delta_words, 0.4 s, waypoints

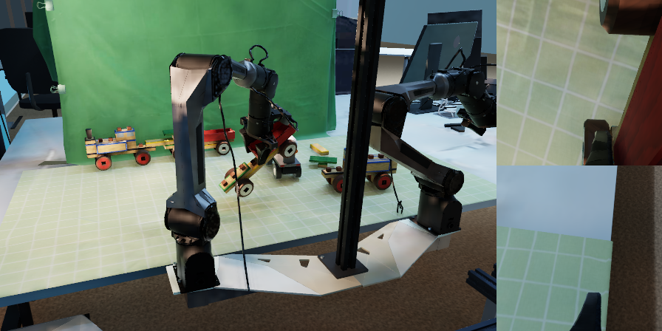R 632 294 987, 68 66 33, 47 -4 -88, 72. L 24 364 1027, -4 96 29, 54 26 -80, 52. Camera 499, 0 36 93, 100 0 0

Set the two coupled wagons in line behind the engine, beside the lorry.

R up 1 near 1 tipaway 0 open 1 L right 5 away 2 tipnear 3 ccw 20 tipright 9 close 12
